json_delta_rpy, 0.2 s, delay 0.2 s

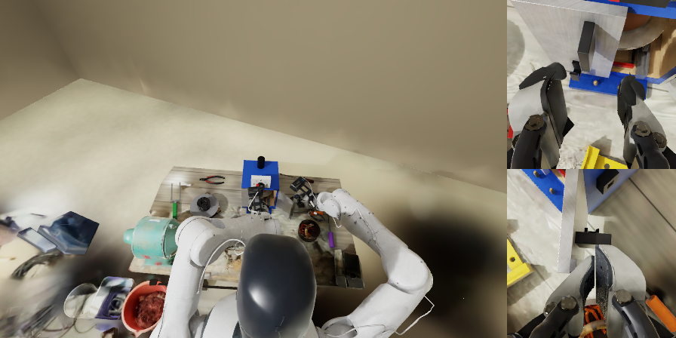R 565 -144 190, 46 55 -70, 77 -63 1, 0. L 538 45 181, 83 20 -53, 24 -97 0, 38. Camera -42 31 1106, 65 4 -76, 9 -100 2

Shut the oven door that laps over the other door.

{"right": {"position": {"x": -5.9, "y": 6.4, "z": -0.6}, "rotation": {"roll": 0.7, "pitch": -0.6, "yaw": -2.3}}, "left": {"position": {"x": -7.5, "y": 9.1, "z": -10.6}, "rotation": {"roll": -0.6, "pitch": 0.9, "yaw": -0.5}, "grip": 0.33}}
